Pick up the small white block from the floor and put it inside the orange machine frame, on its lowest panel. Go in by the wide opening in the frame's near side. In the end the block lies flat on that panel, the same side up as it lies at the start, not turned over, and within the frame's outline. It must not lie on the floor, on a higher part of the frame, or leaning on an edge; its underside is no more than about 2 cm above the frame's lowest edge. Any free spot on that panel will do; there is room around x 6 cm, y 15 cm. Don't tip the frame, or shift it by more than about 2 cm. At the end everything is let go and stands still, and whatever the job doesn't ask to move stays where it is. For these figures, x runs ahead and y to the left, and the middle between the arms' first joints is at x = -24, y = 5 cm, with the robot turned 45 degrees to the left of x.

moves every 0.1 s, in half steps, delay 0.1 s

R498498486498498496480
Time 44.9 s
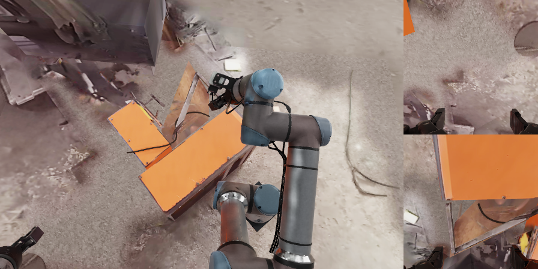C568 R517706369469587537422499437087 L371705249469587539422500438087

R494494474497498493480
R490482434494494484480
R486470399491490474490
R492452349489484463488
R499436311491480454500
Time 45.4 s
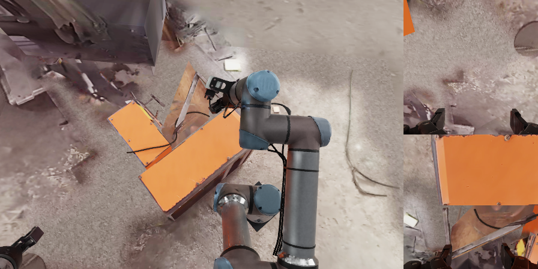C568 R516704362473590535424502435067 L371705249469587539422500438087

R514422284493474448500
R528410267497470446500
R546402263501462447500
R560398263503456451500
R577396268505448455500
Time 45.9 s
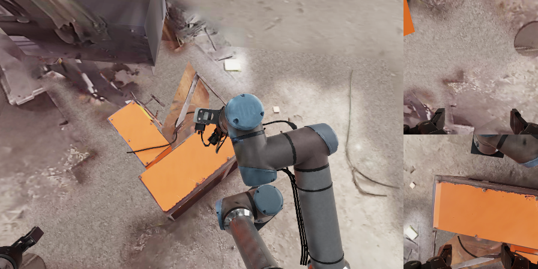C568 R518692327495596528439520424067 L371705249469587539422500438087

R588396273506440460500
R602400283504434463500
R614404294502428470500
R630410317500422473500
R641416335497420473500
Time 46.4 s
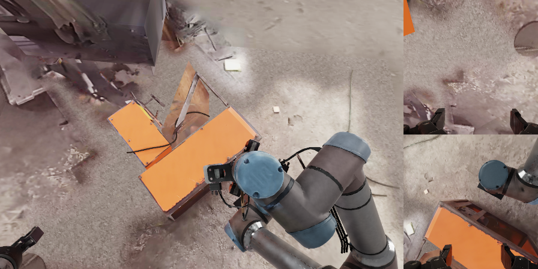C568 R532676293504595530472530409067 L371705249469587539422500438087

R656420363495418477500
R667422383493416478500
R679424414494416481500
R687424437492416484500
R693424470488418486500
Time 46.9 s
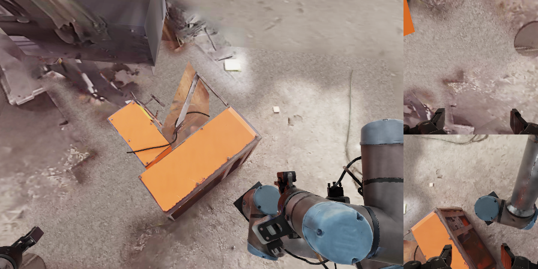C568 R556664273502596528517528405067 L371705249469587539422500438087

R696422497486418488500
R687426523483424490500
R651442533483440493500
R649440552477440494500
R652436583467438494500
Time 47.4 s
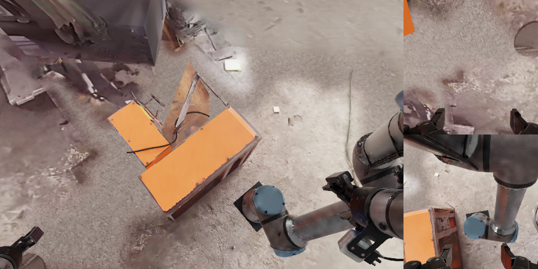C568 R581655273497598521550520416067 L371705249469587539422500438087

R660428609457434494500
R662424645444430489500
R655424672432428486500
R637428701425430478500
R618430721419430472500
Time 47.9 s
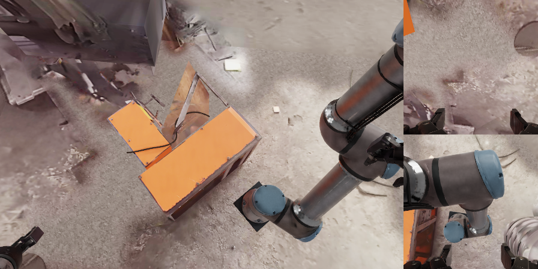C568 R607643292498600492579497439067 L371705249469587539422500438087

R588444739418432467500
R563458750419432462500
R529486756423434460500
R505506759427436461500
R479536757433438463500
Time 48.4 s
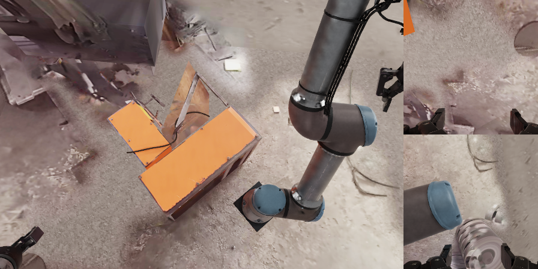C568 R618636324521588458590466474067 L371705249469587539422500438087

R458562745439440464500
R443594729449442469500
R430618715457446474500
R431630684468452482500
R434634655476458488500
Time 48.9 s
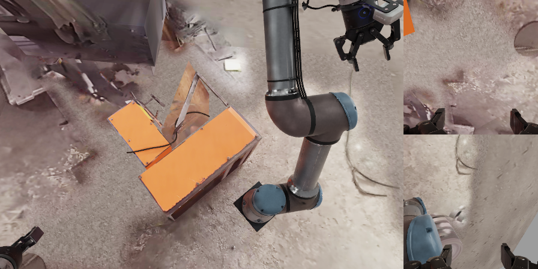C568 R613645361550566445584448515067 L371705249469587539422500438087

R447614617485468494500
R460592584490476497500
R473562552493484500500
R484538530497492500500
R491520516
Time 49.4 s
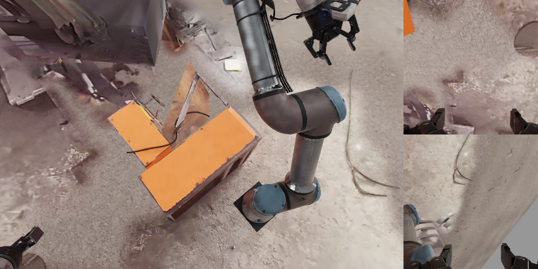C568 R605661378561560448579448532067 L371705249469587539422500438087

R496510509
R498506506
R499504504
hold
hold
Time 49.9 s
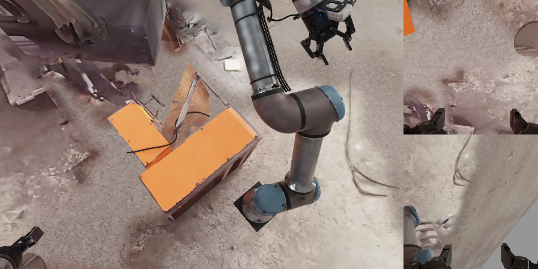C568 R604663379561560449579448533067 L371705249469587539422500438087

hold
R498514503
R495526507502500504500
R491566516506502509500
R487600525508504516500
R484652540514506522500
R480690552516508526500
R479720561520508531500
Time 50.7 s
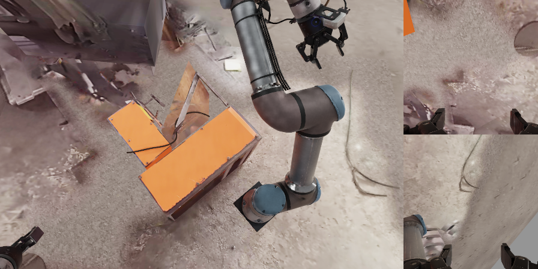C568 R603675382557565451582451530067 L371705249469587539422500438087

R480738569521508532500
R485748573523508533500
R490754576523508533500
R496756578523506533500
R500756579523506533500
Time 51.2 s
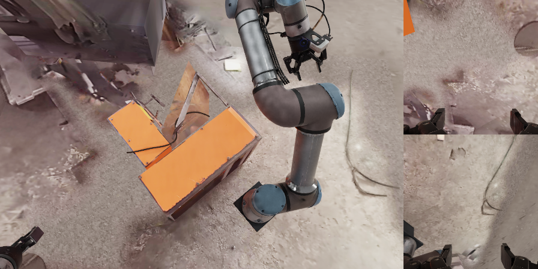C568 R600710393543579457590463522067 L371705249469587539422500438087

R508754579524504532500
R510754579524504532500
R515754579525502530500
R519754580525502530500
R522754579526500529500
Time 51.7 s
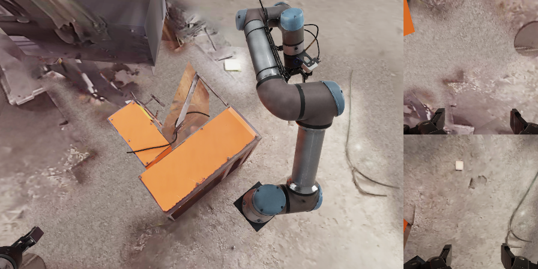C568 R601748405528590467596476516067 L371705249469587539422500438087

R525754579526500529500
R525754579529498528500
R526754577530498526500
R526752577530498526500
R527750576531496525500
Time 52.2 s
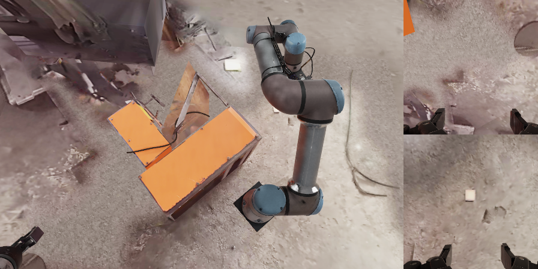C568 R605787418514597481598489513067 L371705249469587539422500438087

R526728567530496524500
R523708561529496521500
R519662546523496516500
R514624532518498513500
R509580519511498508500
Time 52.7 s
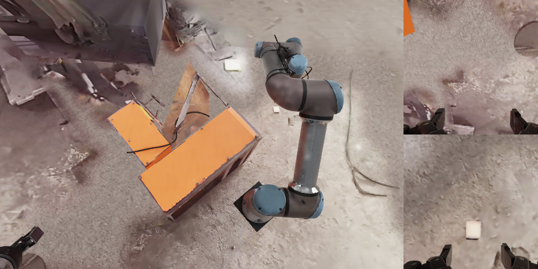C568 R609821428502600497599498514067 L371705249469587539422500438087

R506548509507500505500
R502526504
R500512500
R501506498
R500504497
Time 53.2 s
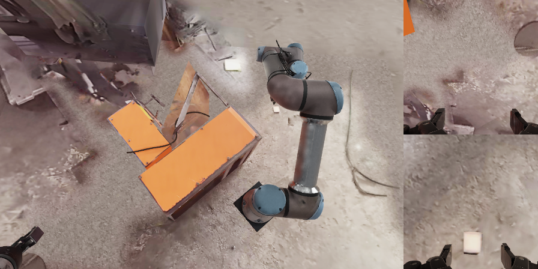C568 R609827430500600500599500515067 L371705249469587539422500438087

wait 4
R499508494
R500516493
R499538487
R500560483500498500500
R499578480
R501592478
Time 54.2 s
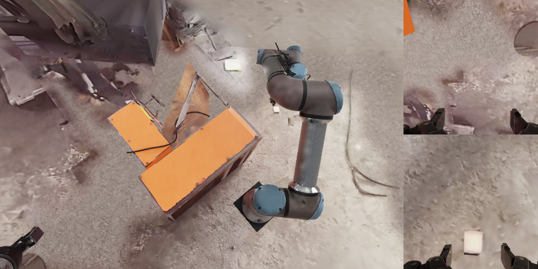C568 R609831428500600500599500515067 L371705249469587539422500438087

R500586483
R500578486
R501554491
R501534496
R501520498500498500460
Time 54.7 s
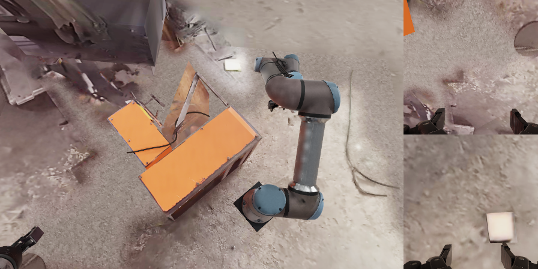C568 R609844426500600500599500515067 L371705249469587539422500438087

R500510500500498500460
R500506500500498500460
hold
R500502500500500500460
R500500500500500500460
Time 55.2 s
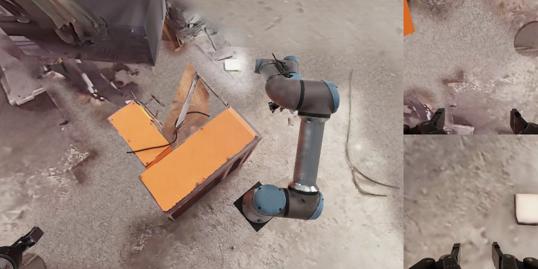C568 R609845426500600500599500516038 L371705249469587539422500438087

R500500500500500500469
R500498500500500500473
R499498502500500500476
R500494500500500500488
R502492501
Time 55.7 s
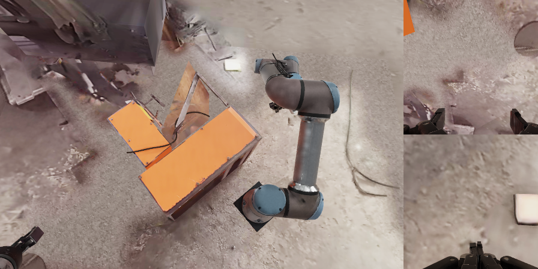C568 R609845426500600500599500516000 L371705249469587539422500438087

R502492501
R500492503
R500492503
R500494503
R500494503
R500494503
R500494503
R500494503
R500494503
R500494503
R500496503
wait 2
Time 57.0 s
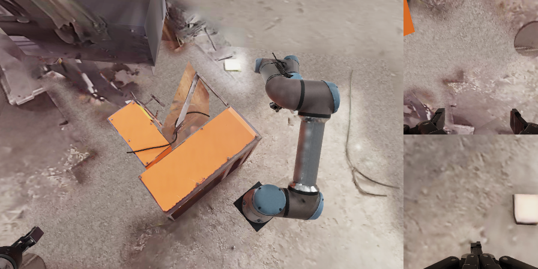C568 R609844426500600500599500516000 L371705249469587539422500438087

hold
hold
R500494500500500500540
R502488501500500500540
R505470506500500500540
R510454510500498500540
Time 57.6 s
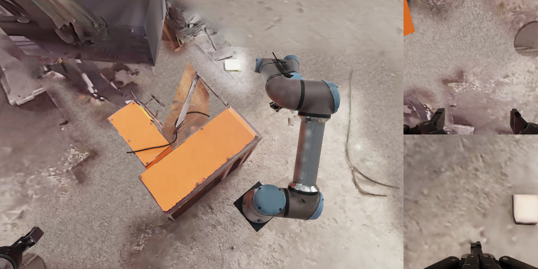C568 R609843426500600500599500516004 L371705249469587539422500438087

R525440527500496500540
R540430541500494500540
R556438559500494500531
R568448573500494500527
R573486577497494500524
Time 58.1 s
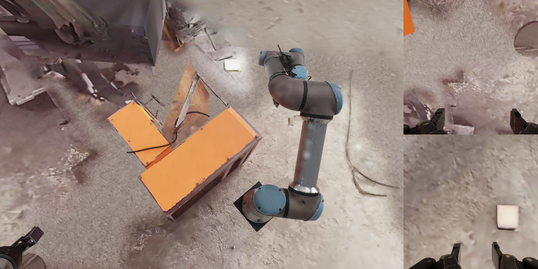C568 R614834431500600500598500518050 L371705249469587539422500438087

R574518575497494500512
R560550560
R545574544
R529578525
R515576513
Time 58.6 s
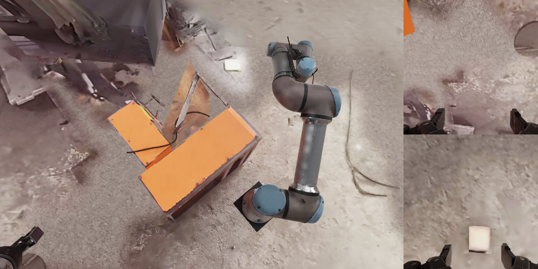C568 R623836442500600500598500520068 L371705249469587539422500438087

R508556503
R504540501
R501526498500500500460
R501518498500500500460
R500512497500500500460
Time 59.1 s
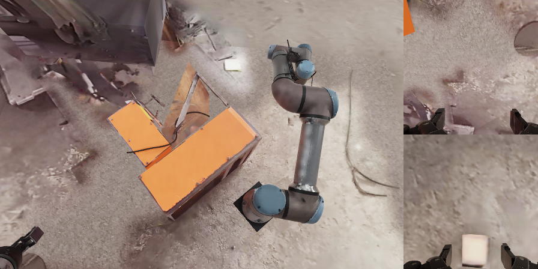C568 R625843443500600500598500521068 L371705249469587539422500438087

R500510497
R501510496499500502460
R501508496499500502460
R501508496499500502462
R501508496499500502462
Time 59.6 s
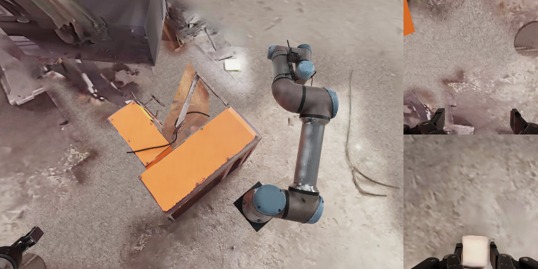C568 R625844443500600500598500520038 L371705249469587539422500438087

R498508496498500499462
R498508496
R498508496
R501508496
R501508496
R501508496
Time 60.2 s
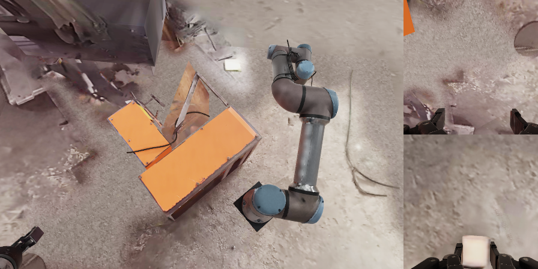C568 R625844443500600500598500520038 L371705249469587539422500438087

R501508496
R501488496 L503500502500500500480
R501468496 L509500504500500500480
R496426495 L520502509502502501480
R492386494 L531502515
R481340489497502498490 L548504522503504502495
